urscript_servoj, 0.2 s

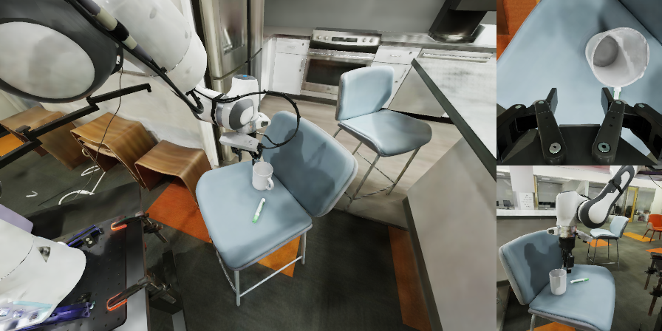R joints -3 47 22 -99 -27 141 -9, 629 188 180, -1 -2 -100, 67 -75 1, 59. Camera 391 -325 726, 30 63 -71, 90 -44 -1
servoj([-0.0559, 0.8218, 0.3789, -1.7225, -0.4697, 2.4549, -0.1611])
rq_move(84)

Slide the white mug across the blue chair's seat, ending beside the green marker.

servoj([-0.0468, 0.9020, 0.3781, -1.6098, -0.4806, 2.4278, -0.2399])
rq_move(85)
